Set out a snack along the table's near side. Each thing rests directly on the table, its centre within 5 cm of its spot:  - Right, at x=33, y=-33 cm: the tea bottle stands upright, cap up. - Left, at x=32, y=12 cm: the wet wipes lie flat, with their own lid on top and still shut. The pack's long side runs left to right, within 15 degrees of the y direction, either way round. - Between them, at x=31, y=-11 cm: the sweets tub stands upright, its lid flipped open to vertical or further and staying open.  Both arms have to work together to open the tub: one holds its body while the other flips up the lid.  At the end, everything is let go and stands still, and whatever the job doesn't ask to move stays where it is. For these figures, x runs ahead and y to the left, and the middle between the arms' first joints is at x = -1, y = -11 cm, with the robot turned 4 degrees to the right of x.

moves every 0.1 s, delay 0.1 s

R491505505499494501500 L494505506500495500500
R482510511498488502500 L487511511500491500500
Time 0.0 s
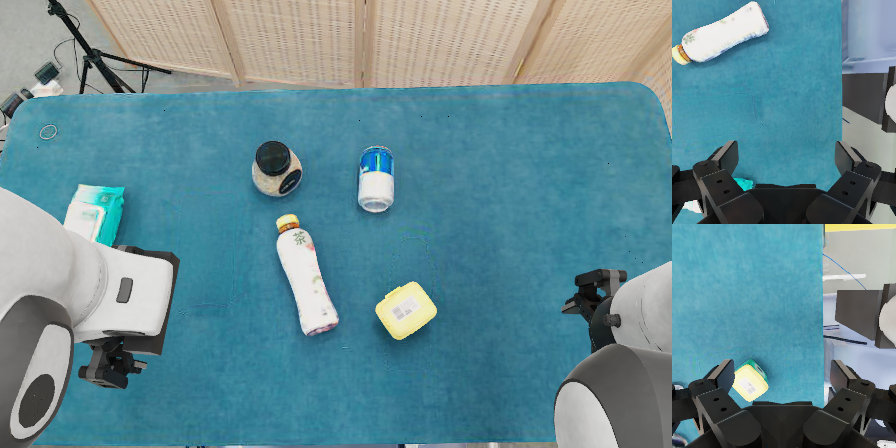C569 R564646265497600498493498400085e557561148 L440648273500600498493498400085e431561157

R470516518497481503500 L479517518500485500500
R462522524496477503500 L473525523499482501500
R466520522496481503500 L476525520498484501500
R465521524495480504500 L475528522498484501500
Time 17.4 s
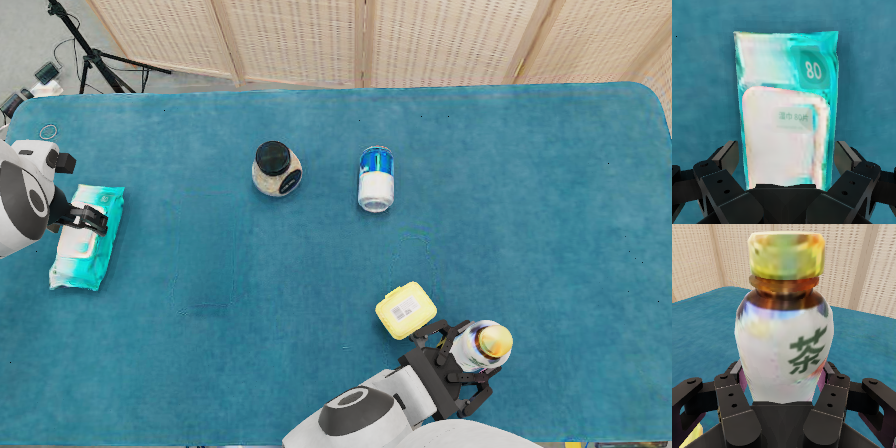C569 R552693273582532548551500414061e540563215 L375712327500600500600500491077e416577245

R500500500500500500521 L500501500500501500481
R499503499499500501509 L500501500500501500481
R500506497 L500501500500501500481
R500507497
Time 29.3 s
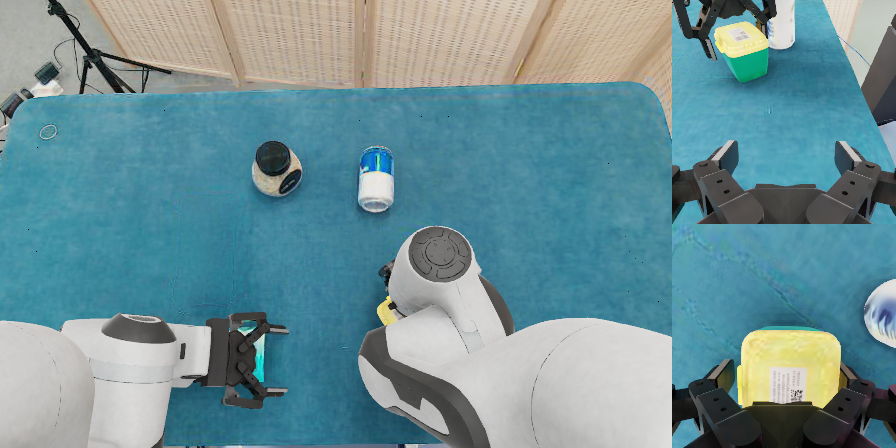C569 R525714290500600500556500417085e551564222 L475709267580560500501499400085e438561225

R502496498 L501497499
R501496498 L501497499
R501496498 L501497499
R501496498 L501497499
R501496498 L501497499
R501497498 L501497499
R501498497 L501497499
R501499496 L501497499
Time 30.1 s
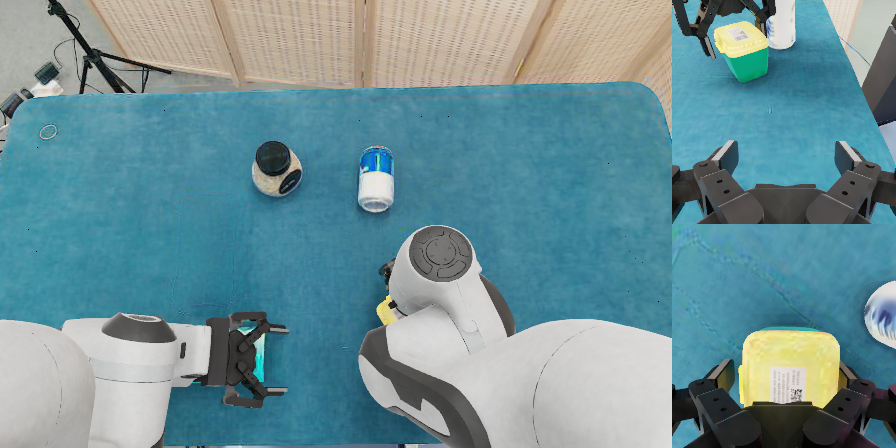C569 R525713290500600500555500417085e551564221 L475709268580560500501499400085e438561225

R501500497 L501497499
R501500498 L501497499
L501497499
L501498498
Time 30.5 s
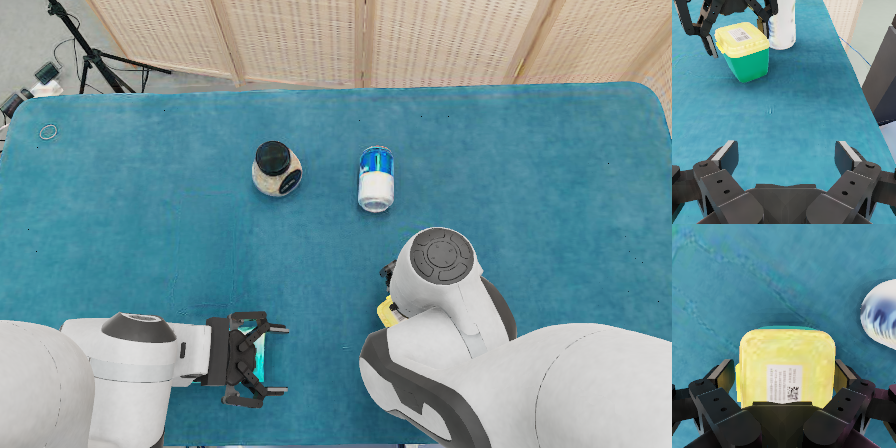C569 R525713289500600500556500417085e552563220 L475709268580560500501500400085e438561225

L501499498
L500500497
hold
hold
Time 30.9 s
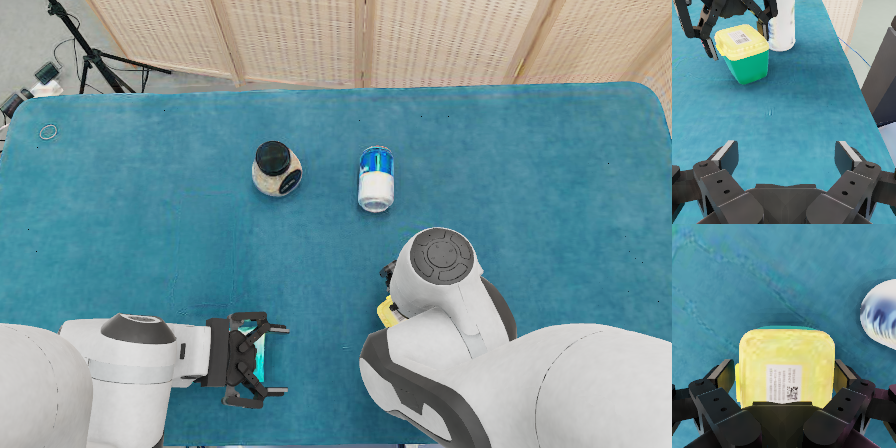C569 R525713289500600500556500417085e552563220 L476708267580560501501500400085e438561224

hold
hold
R500500500499500500460
R500500500499500500460
